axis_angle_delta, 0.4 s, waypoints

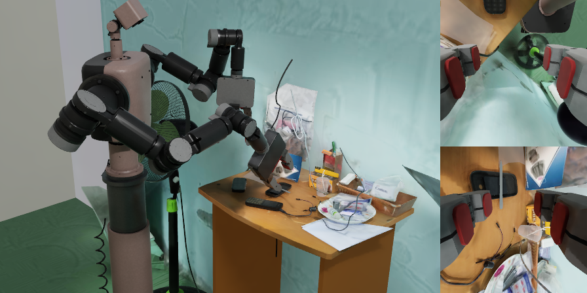R 569 63 82, 27 70 -67, 47 51 72, 73. L 370 280 136, -4 1 -100, -100 4 4, 106. Camera 530 -1713 842, -10 93 -34, 99 11 0

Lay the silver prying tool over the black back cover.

right position: -0.1 -2.6 3.0; rotation: 0.30 -0.77 -0.56 0.4; gripper: 10.6
left position: -0.1 0.1 -0.1; rotation: 0.60 0.80 -0.05 0.5; gripper: 10.6
